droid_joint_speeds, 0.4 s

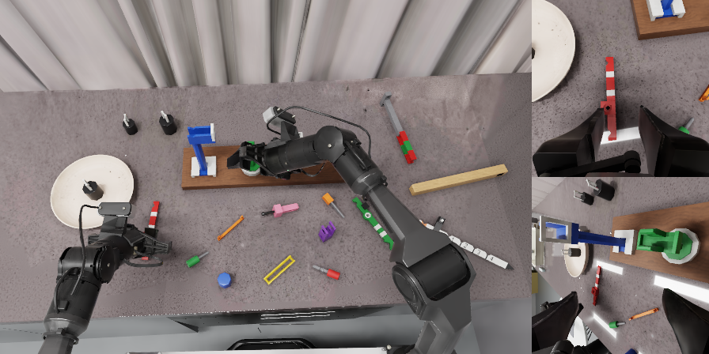R joints 28 109 -99 43 56 8, 389 36 143, 19 72 -67, 13 -70 -71, 90. L joints -2 61 -44 -5 46 6, 259 263 81, 49 -8 -87, -14 -99 1, 37. Camera 2 9 852, 45 -1 -89, -3 -100 0

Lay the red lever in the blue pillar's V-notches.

[0.00, 0.00, 0.00, 0.00, 0.00, 0.00, 0.10, 0.04, 0.02, -0.05, 0.04, 0.21, 0.00, 0.62]
